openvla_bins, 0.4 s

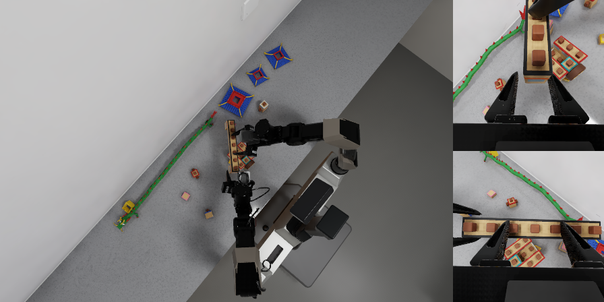R 34 -28 1086, -85 16 51, -7 -98 19, 77. L 27 91 1104, -23 -69 69, 96 -2 30, 45. Camera 1303, 0 -17 -99

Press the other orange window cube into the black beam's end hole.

129 129 129 128 128 128 92 132 140 115 128 128 128 116
